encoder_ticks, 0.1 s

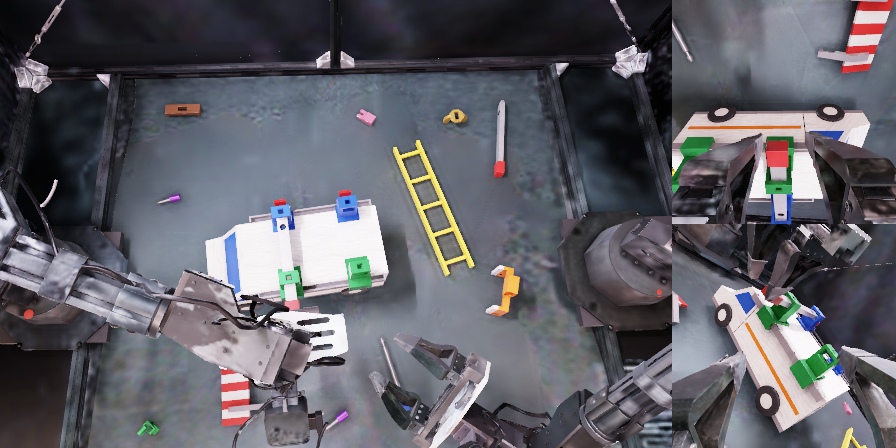R joints 48 24 28 -97 86 98, -144 -49 154, 55 83 2, 58 -40 71, 67. L joints -20 12 2 11 80 61, -95 83 147, 21 0 -98, -10 99 -2, 36. Camera -188 29 822, 34 -2 -94, -3 -100 1
2597,2327,2365,943,3031,3165,67,1816,2186,2074,2173,2959,2737,36

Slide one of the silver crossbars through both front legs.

2597,2327,2365,943,3031,3165,68,1812,2201,2058,2173,2968,2729,0
